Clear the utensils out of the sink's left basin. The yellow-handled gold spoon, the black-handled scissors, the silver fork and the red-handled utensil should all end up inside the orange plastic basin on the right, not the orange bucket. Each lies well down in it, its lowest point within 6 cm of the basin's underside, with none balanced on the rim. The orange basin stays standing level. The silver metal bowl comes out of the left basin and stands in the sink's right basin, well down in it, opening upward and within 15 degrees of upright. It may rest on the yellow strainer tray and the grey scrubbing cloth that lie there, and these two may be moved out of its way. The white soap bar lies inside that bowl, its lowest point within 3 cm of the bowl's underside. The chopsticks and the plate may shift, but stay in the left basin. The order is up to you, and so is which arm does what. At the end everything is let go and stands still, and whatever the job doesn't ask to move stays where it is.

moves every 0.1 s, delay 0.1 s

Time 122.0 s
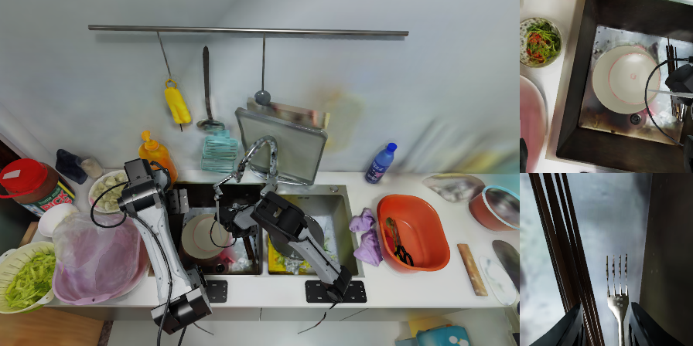C555 R492780366516592536597479510031 L434684342491592539598500521098

R498505505
R497502505
R497501505
R497501505
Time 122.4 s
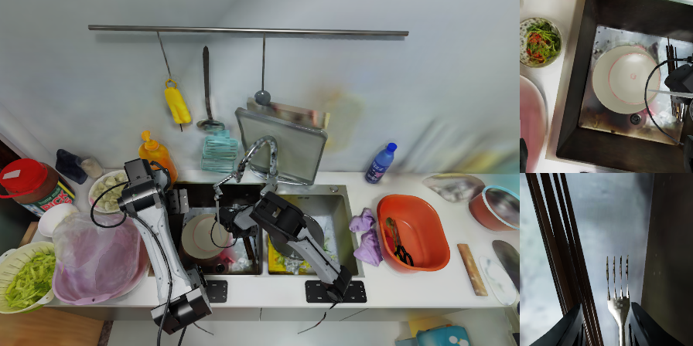C555 R493781366516592536597479510031 L434684342491592539598500521098

R497501505
R497501505
R497501505
R497500505
R497498505
R498498504
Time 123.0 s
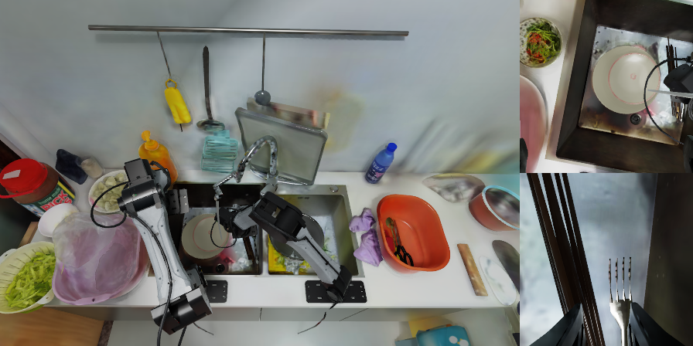C555 R492782367515592537597480510031 L434684342491592539598500521098

R499498503
R500499503
R500499503
R500499503
R500499502
R500499502
R500499502
R500499502
R500499502
R500499502
R500499502
R500499502
R500499502
R500499502
hold
